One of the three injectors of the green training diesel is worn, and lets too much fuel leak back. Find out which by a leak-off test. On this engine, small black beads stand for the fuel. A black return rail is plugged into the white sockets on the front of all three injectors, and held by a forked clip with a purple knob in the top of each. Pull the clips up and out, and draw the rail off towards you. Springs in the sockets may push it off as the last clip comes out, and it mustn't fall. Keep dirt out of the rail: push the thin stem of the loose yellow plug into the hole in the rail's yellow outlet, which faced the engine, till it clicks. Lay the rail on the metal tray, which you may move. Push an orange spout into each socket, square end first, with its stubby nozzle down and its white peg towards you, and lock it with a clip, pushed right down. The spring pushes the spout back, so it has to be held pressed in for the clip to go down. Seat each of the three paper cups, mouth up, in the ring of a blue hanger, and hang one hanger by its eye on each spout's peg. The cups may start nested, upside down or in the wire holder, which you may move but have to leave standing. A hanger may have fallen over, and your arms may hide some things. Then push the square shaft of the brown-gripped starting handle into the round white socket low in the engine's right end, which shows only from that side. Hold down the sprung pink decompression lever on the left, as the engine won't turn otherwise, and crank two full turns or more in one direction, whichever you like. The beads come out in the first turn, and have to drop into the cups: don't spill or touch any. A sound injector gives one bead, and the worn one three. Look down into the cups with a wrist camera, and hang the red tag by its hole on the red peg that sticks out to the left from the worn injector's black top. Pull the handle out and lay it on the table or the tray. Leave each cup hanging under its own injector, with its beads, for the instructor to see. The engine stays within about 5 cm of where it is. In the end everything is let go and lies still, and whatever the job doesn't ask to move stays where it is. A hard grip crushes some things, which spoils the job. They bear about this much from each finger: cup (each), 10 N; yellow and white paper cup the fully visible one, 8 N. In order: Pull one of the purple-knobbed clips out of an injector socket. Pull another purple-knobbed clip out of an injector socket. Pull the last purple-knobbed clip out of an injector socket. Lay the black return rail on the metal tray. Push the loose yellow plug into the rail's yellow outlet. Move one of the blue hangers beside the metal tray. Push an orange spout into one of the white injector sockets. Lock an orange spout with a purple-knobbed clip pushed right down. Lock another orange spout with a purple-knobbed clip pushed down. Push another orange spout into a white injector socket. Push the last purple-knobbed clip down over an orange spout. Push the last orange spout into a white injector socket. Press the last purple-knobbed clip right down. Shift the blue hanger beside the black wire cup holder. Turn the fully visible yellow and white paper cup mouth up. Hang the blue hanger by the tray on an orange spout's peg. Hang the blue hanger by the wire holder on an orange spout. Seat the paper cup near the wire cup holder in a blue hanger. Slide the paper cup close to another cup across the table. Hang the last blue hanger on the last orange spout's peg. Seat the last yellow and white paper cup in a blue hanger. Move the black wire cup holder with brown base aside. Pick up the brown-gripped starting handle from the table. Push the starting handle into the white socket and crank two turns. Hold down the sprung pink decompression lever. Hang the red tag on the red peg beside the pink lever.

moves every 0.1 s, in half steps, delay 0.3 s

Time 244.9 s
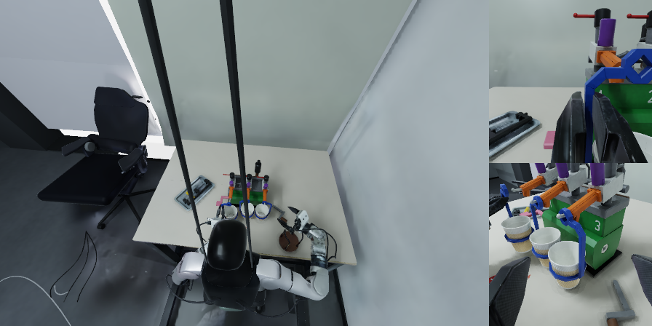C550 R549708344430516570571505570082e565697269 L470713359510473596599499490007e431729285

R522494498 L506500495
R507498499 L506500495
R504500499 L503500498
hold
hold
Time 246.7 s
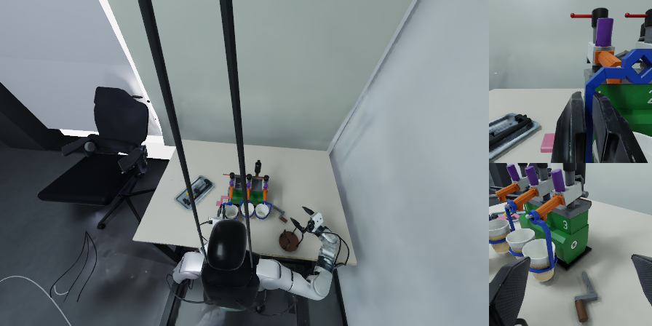C550 R562705343438514577578502563082e565696269 L471713360510472596599500490007e432729286

L498502520
L499502518
L499502518
L499502518
L498502517
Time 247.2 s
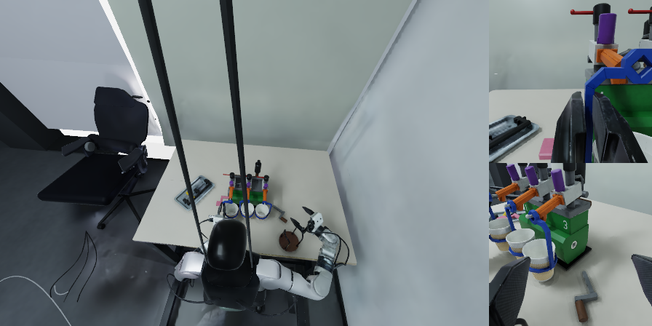C550 R562705343438514577578502563082e565696269 L472713363510472595600501490007e433730289

L497500512
L496498508
L497498505
L497498505
L498498504
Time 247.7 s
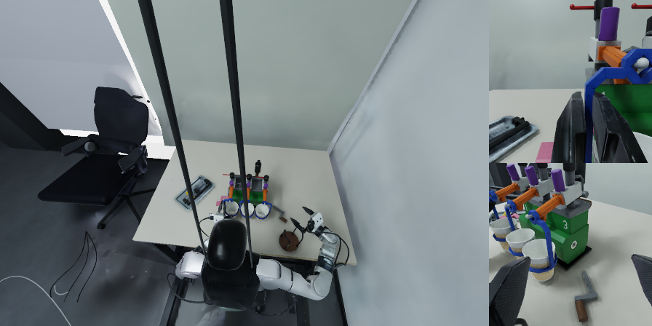C550 R562705343438514577578502563082e565696269 L472714366510472596599501490007e434730290

L498498504
hold
hold
hold
hold
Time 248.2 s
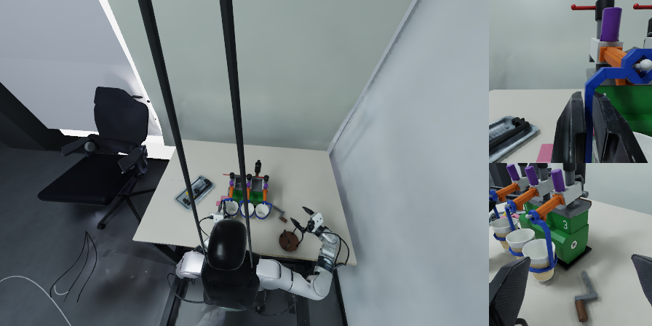C550 R562705343438514577578502563082e565696269 L472714366509472596600501490007e434730291

R509516483488506497460 L500504500
R519532462476510496460 L502510499
R524544443467510488462 L502508499500500500518
R523546436467510480481 L502506499500500500518
R525548429465510475492 L502502499498500501514
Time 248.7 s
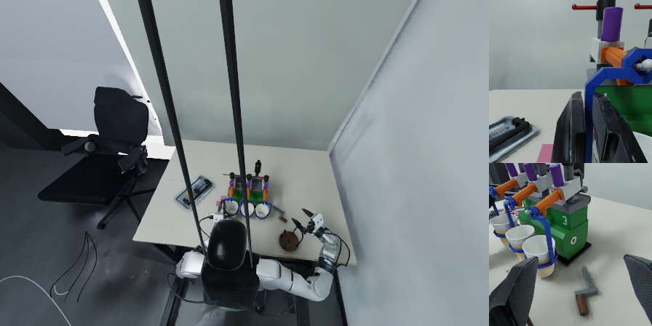C550 R564709340441521578580506560050e565694266 L471714367509472596600500491007e434730291

R526546426465510472500 L502504499
R529546421469512471500 L503502498
R528548416471514470500
R521540430480514475500
R515532448489512480500
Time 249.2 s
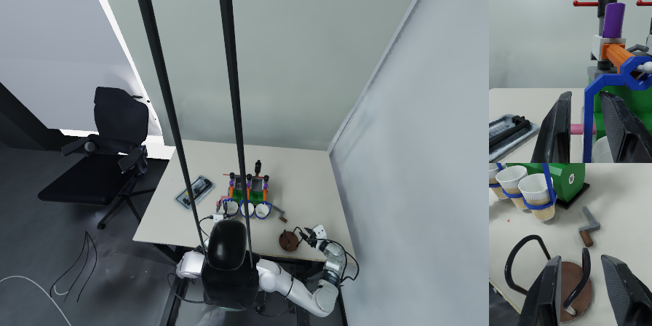C550 R569719325451550572585508552030e562688257 L471715367509472596600500491023e434730291

R507516474497506490500
R504508486
R502502496
R501502494
R501502494
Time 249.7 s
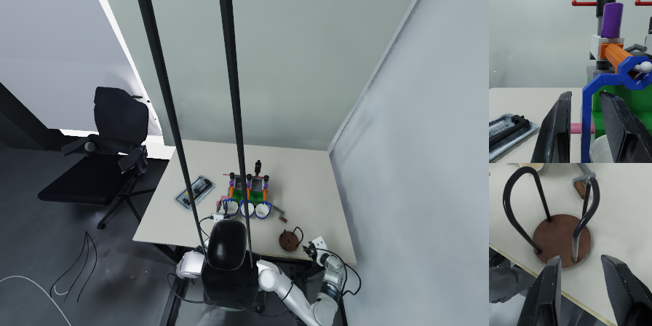C550 R573726313465564568589501545030e558685249 L472715366509473596600500491023e434730291

R502502496
R502502496
R502502496
hold
hold
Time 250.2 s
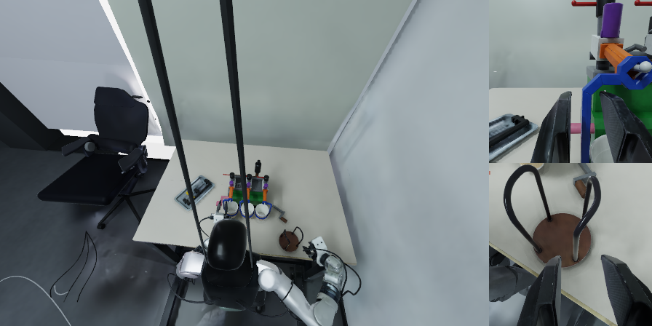C550 R573726312465564568589501545030e558685248 L472715366509473596600500491023e434730291

hold
R493516513500504500500
R484532528
R476544537
R476546534
R483532521
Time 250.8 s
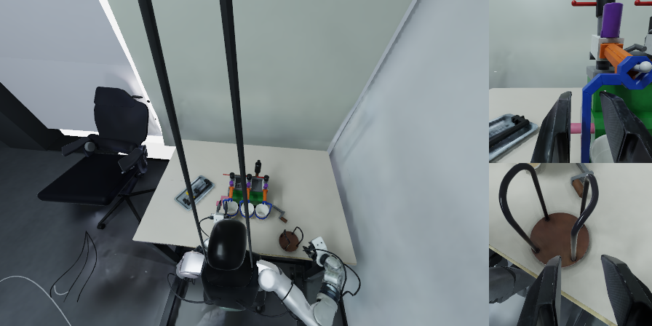C550 R573728313467564569590500543030e558686249 L472715366509473596600500491023e434730291

R491518507
R496506501498500501470
R497502502498500501470
R497500502500500500483
R495500504500500500495
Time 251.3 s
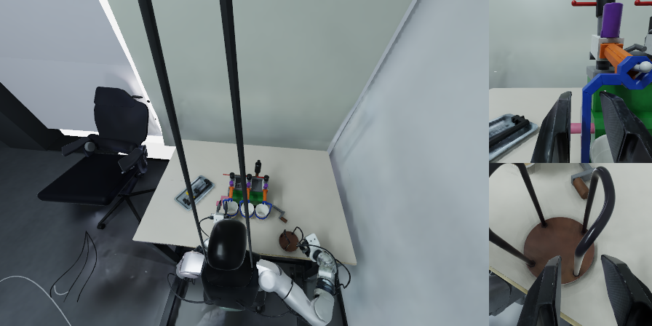C550 R570734318467564569591501542024e559689251 L472715366509473596600500491023e434730291

R497500502500500500495
R497500500498500501495
R497488500
R498476501
R498478501
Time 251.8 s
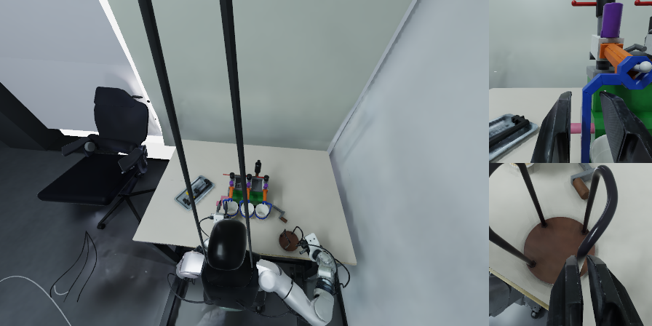C550 R569734319468564569591500542006e559689251 L472715366509473596600500491023e434730291

R499482506
R499488506
R501492504
R501492504
R500494503
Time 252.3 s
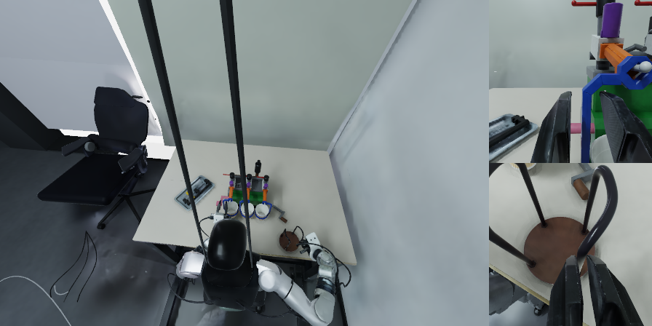C550 R569732318468565568591502541006e560687251 L472715366509473596600500491023e434730291

R500494503
R500496503
hold
hold
hold
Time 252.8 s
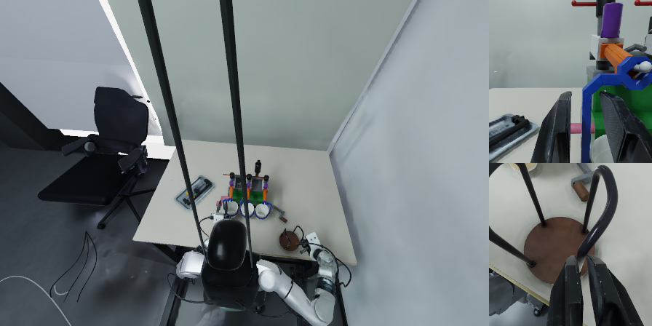C550 R569731319468565569591501542006e560687251 L472715366509473596600500491023e434730291

R529498498502508499495
R557498495500518500495
R582498491500526500495
R585498491500528500495
R587500490500528500495
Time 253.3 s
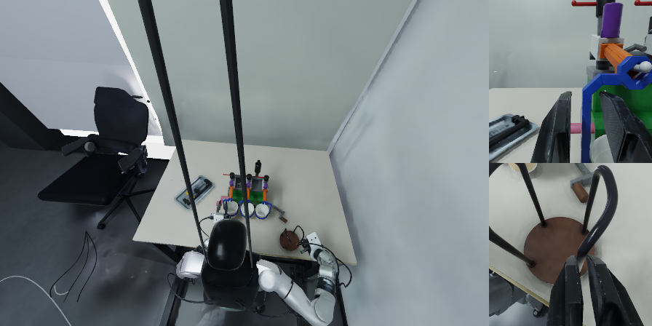C550 R573731318470564570592501538006e560688252 L472715366509473596600500491023e434730291

R585504489498528501495
R586508486497528500495
R586510486496528501495
R580512485496526501495
R579516484494526499495
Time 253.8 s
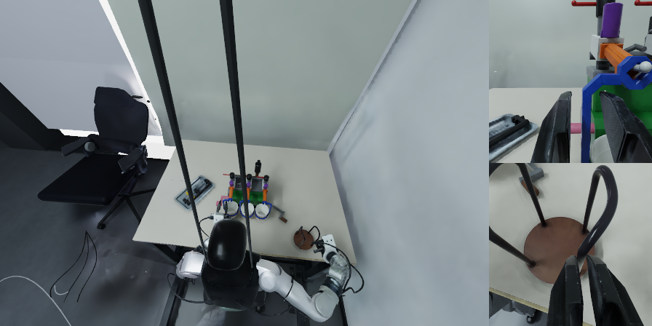C550 R591730317485563576598501519006e562690256 L472715366509473596600500491023e434730291

R559524481494520499495
R540528483494514499495
R520524487493506501495
R508516488493502501495
R503510490493500501525
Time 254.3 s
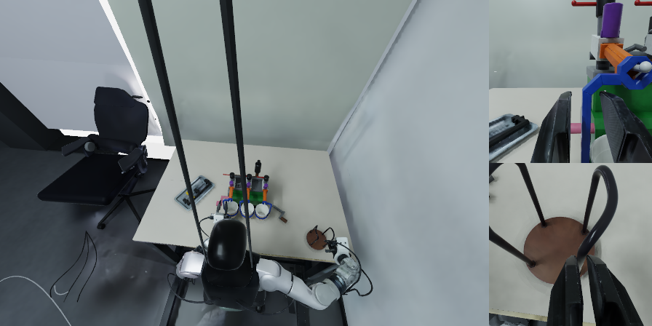C550 R605733316497563578600501503006e564693263 L472715366509473596600500491023e434730291

R500504497496500498525
R502504496494500499518
R500504497
R500506497
R499506496
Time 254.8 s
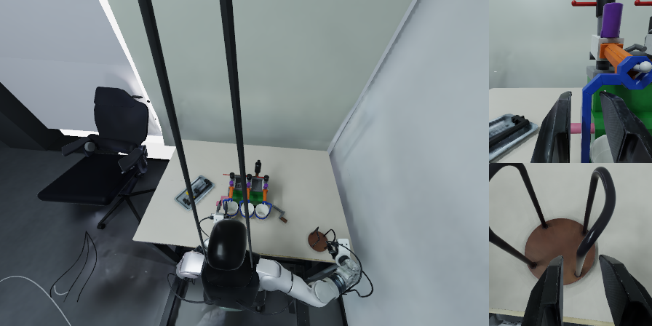C550 R606734315498563577600501502028e565694264 L472715366509473596600500491023e434730291

R500504497
hold
hold
hold
hold
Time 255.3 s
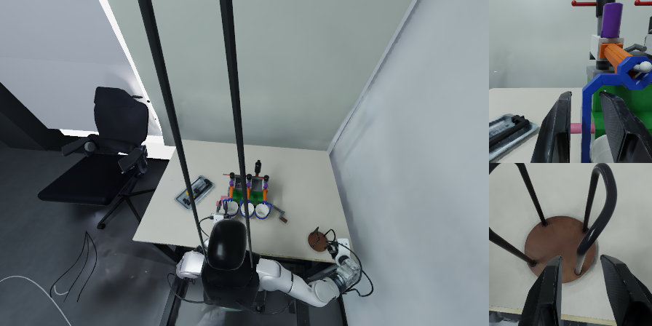C550 R606735315497565576600501502030e564693264 L472715366509473596600500491023e434730291

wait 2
R501480489
R500460477
R489444473508500501500
R478438482517498502500
R439466497535496505500
R405496506549494510500
R382522522555496508500
R378530536554498501500
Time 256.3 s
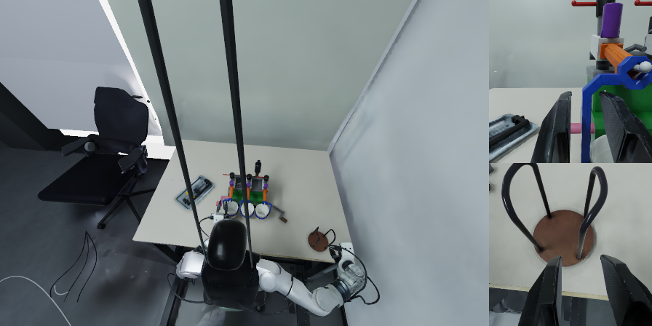C550 R604728308498564577600501502030e562690257 L472715366509473596600500491023e434730291

R392546557542510498500
R409554575529522498500
R435548595510532503500
R453548598496538511500
R463538601481538521500
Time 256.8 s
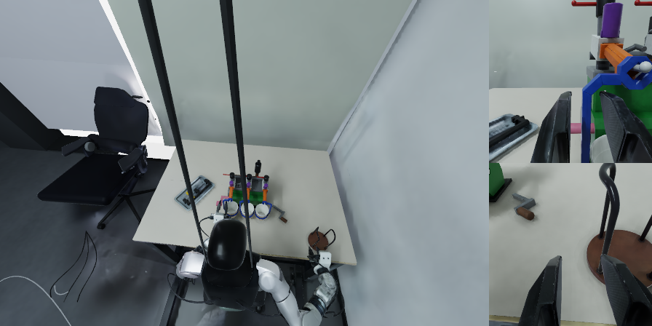C550 R581736314500534594600506498030e549704245 L472715366509473596600500491023e434730291

R463536595472540530500
R457528585462534535500
R451522577457528539500
R448514564453522537500e518528619
R443516553450518537500e506522630
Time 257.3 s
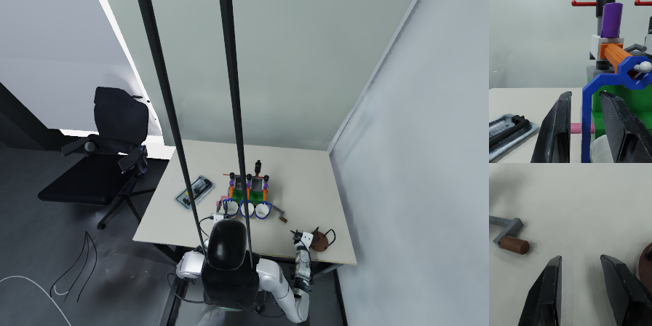C550 R574744337524542588594514468030e548715256 L472715366509473596600500491023e434730291

R447514539444514532500
R448510534441510529500
R444510529434506527500
R447504527433506522500
R449506520432502518500
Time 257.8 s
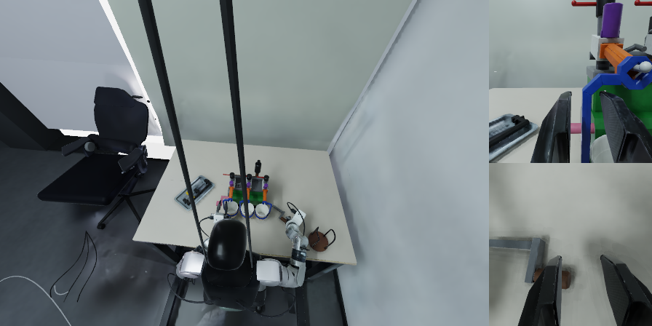C550 R564744353523577560580519444030e552717286 L472715366509473596600500491023e434730291

R456504515435502511500e464434610
R463506509448500508500e466442583
R472506504462498504500
R487504500479496499500
R488498504493494498500
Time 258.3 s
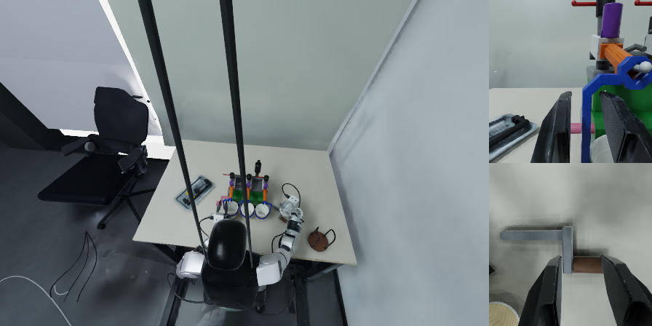C550 R556743359516596522576502435030e549708309 L472715366509473596600500491023e434730291

R489494509502494499500
R488490514504494499500
R487488516504494499500
R488488514504494499500
R492490512504496499500
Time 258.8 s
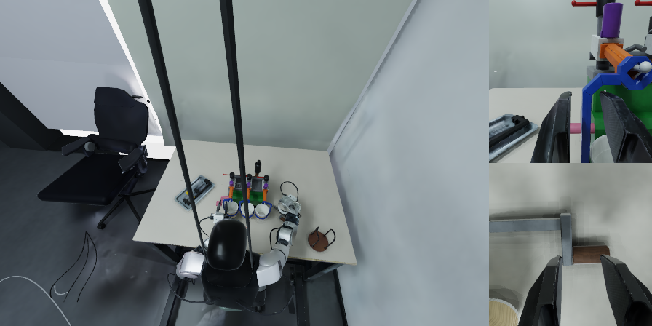C550 R555745357515599507575493434030e546703315 L472715366509473596600500491023e434730291

R493494508
R495494507
R498496504
hold
hold
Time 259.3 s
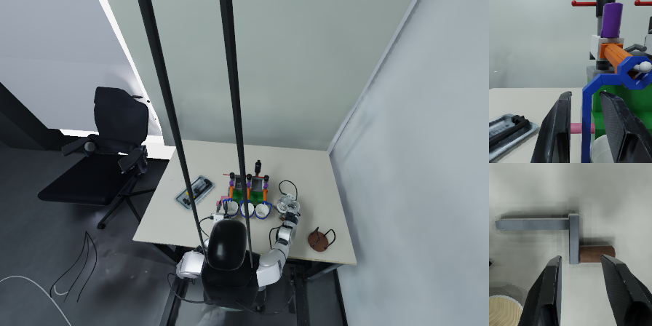C550 R554744359515598509576494436030e546703316 L472715366509473596600500491023e434730291

hold
hold
R502522503
R506542508503500500500
R513554507
R517554505
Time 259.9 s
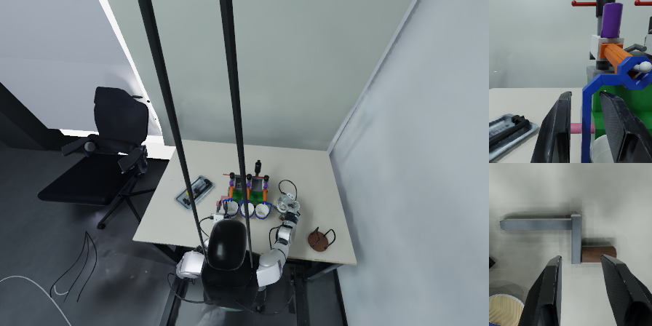C550 R553745359513599510577496436030e545702316 L472715366509473596600500491023e434730291

R514536502
R512518498
R508506497
R506502498
R506500498499502498471
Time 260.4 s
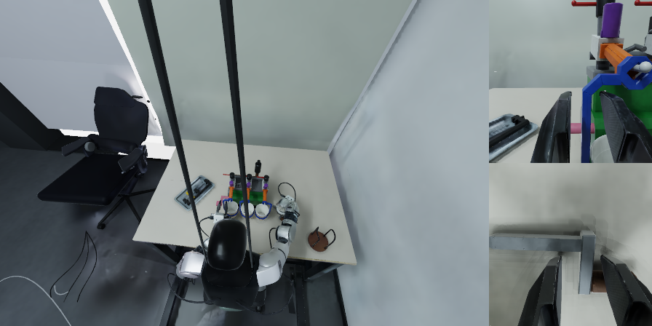C550 R555753361513599511577497436030e545701317 L472715366509473596600500491023e434730291

R504500499499502498471
R504500499499502498484
R502500499499500498491
R500500500500500500491
R500500500500500500491
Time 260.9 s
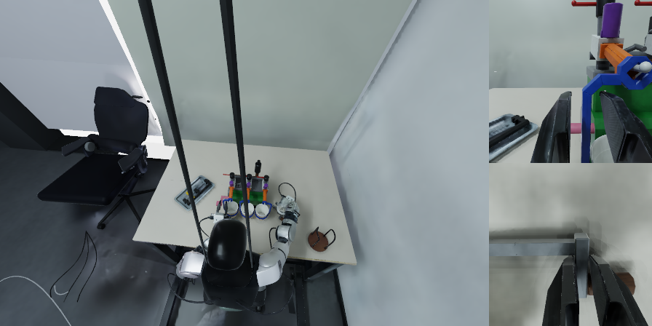C550 R555753360514599510576496436010e545700317 L472715366509473596600500491023e434730291

R500486500
R500470500
R497458502
R497454502
R497468502
R497480505
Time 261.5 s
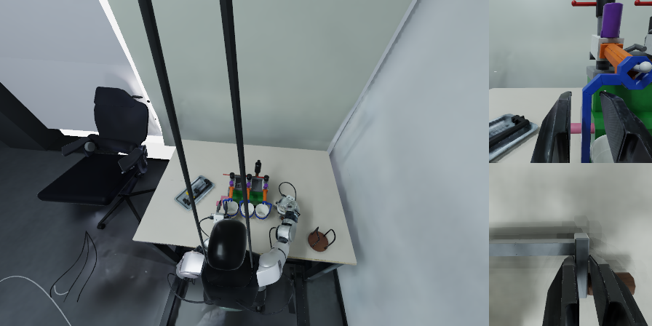C550 R556751360515598509576494435010e545700317 L472715366509473596600500491023e434730291

R498492504
R498494504
R498494504
R498494504
R497496502
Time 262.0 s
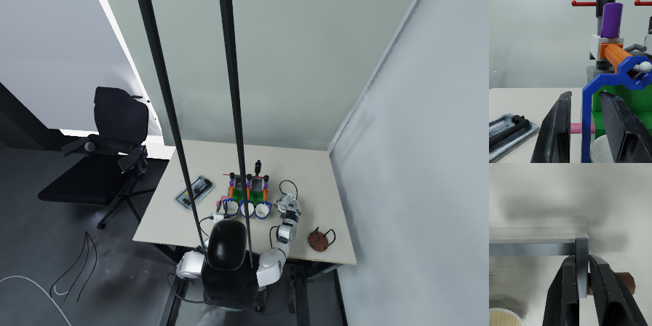C550 R556747360515598509576494435010e546700317 L472715366509473596600500491023e434730291

hold
hold
hold
R500504497
hold
hold
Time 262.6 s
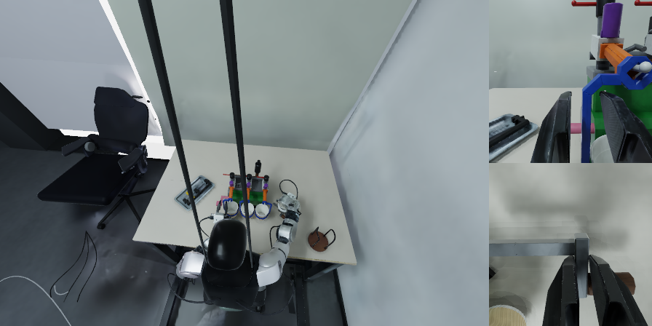C550 R555746361514598510576496435010e546700316 L472715366509473596600500491023e434730291

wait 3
R521504491505482493491
R542506482511466488491
R554496481518450484491
R544484488522444485491
R526480495520442489491
R522480495517444489491
R515480496517444489491
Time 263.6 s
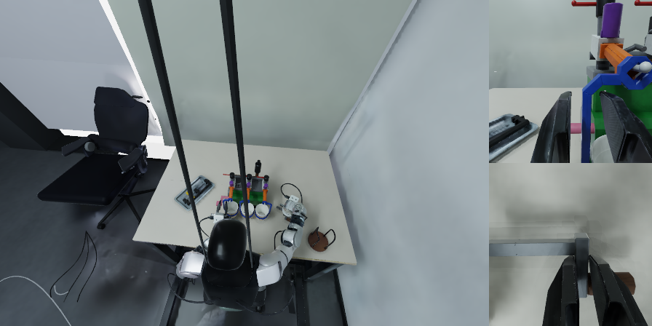C550 R563747357516597520587496451010e552700311 L472715366509473596600500491023e434730291

R516480495517444489491
R512478498520440489491
R509476498518436488491
R503476495517428486491
R499476496516424485491
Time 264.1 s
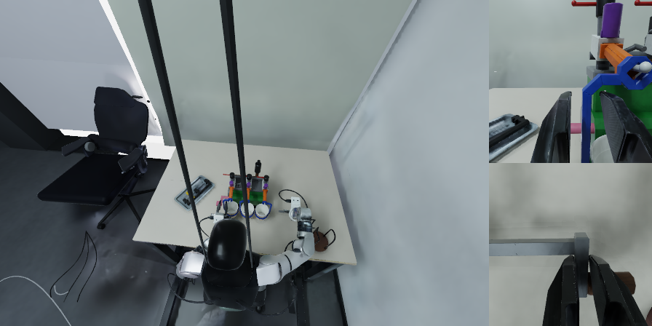C550 R568742355508591540600493495010e561694300 L472715366509473596600500491023e434730291

R497480492514422482491
R494484489511420481491
R492490481504420479491
R490496477498420478491
R490506467489422476491
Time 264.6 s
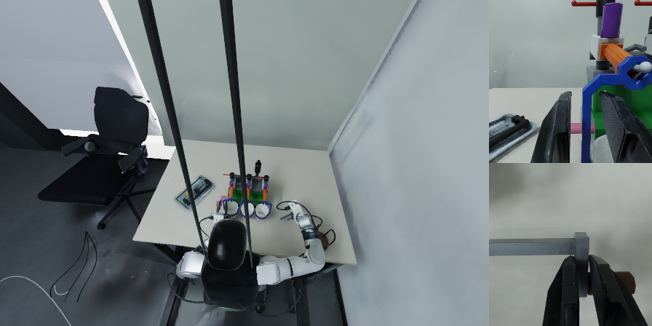C550 R568739352493588548590484542010e566687291 L472715366509473596600500491023e434730291

R493514459480422475491
R501524450470428475491
R506528449465430475491
R511528456467448480491
R517522464472462484491
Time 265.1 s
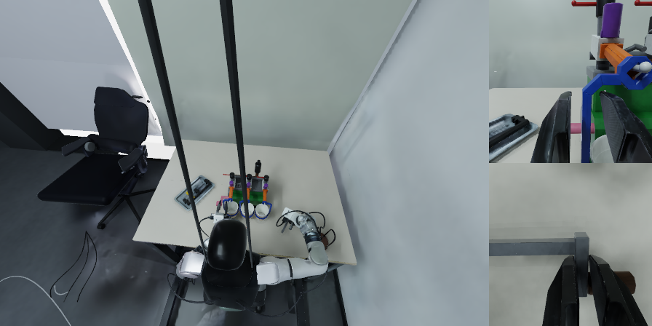C550 R563741345479593531547482587010e566685288 L472715366509473596600500491023e434730291

R518526481484482490491
R515532493495494494491
R516538500
R514538502
R512526503
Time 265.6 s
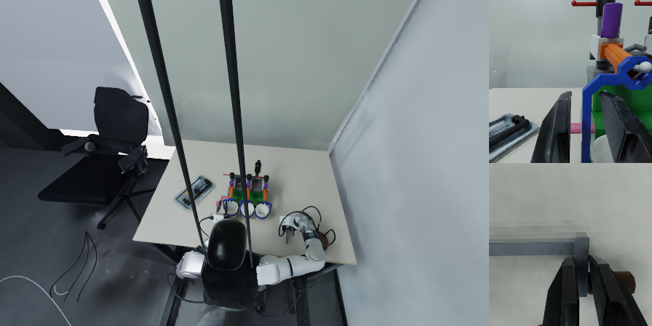C550 R562748337482598504514498599010e566688292 L472715366509473596600500491023e434730291

R514510502
R515500503502504496521
R514500502500504497521
R514500502500504497517
R512498503
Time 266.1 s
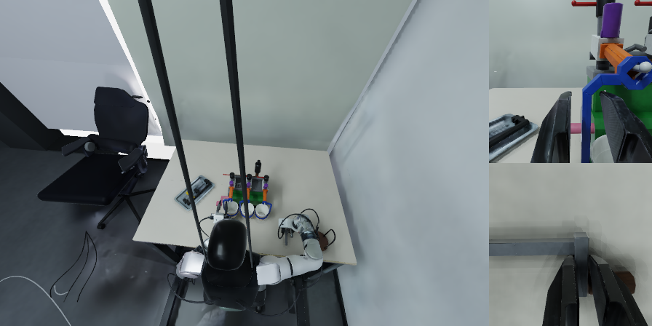C550 R562753337482598504513498599011e565691293 L472715366509473596600500491023e434730291

R510498503
R504498502
hold
hold
hold
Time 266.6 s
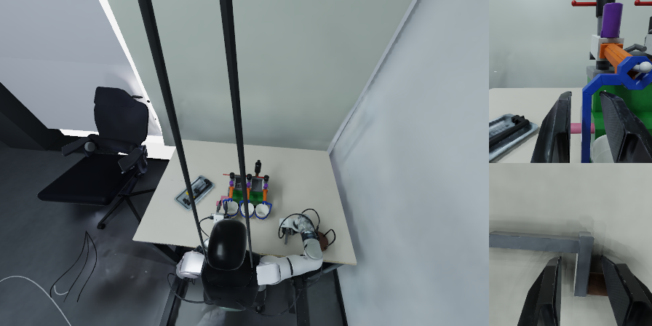C550 R564753337483598504514498599030e565691293 L472715366509473596600500491023e434730291

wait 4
R504478499
R506456498
R499432483496508498500
R486420470493514498500
R475432459491536502500
R467452455493554508500
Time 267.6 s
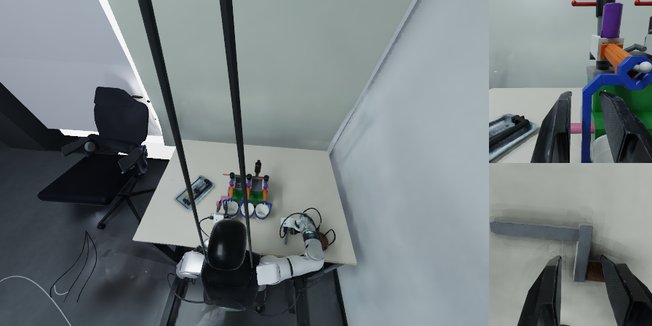C550 R566749337485599504515498599030e565688291 L472715366509473596600500491023e434730291

R467482468498570514506
R471498482505576516506
R473514498509578518500
R481520505509578518500
R484522515508578517500
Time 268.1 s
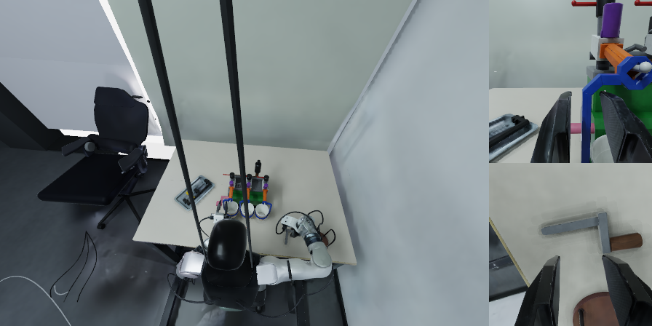C550 R562738329484599507548502588034e566677285 L472715366509473596600500491023e434730291

R488524520505580516500
R500520526499580511500
R512518528492582506500
R530510532483578501500
R543504532476574499500
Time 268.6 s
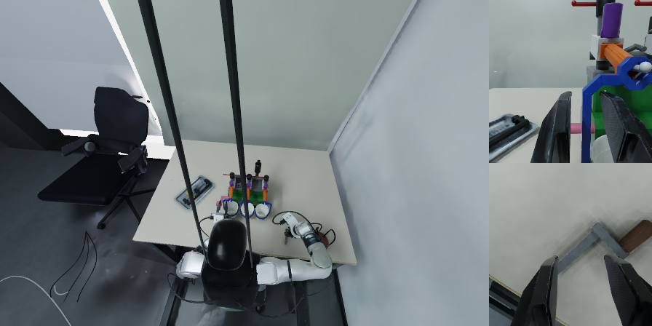C550 R558743332482596524588505547036e566678285 L472715366509473596600500491023e434730291

R555500525469564494500
R562500517467558493500
R558502502468544492500
R552504495474532490500
R536506487484516492500
